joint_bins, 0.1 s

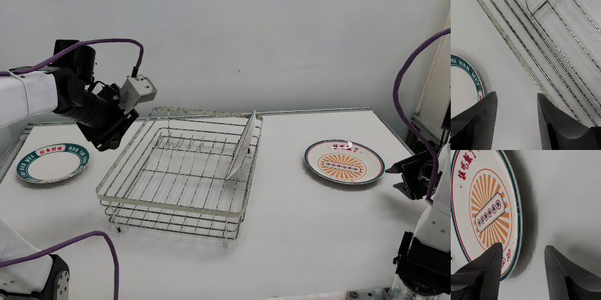R joints -37 84 19 30 -25 52, 307 -419 60, 84 -13 -53, -54 -35 -77, 33. L joints -12 68 54 -28 14 47, 331 224 191, 65 -36 -67, -74 -52 -43, 32. Camera -398 68 620, 83 -9 -54, -11 -99 1

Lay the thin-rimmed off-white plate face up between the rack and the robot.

128 129 127 126 128 126 93 110 134 137 125 119 106 94
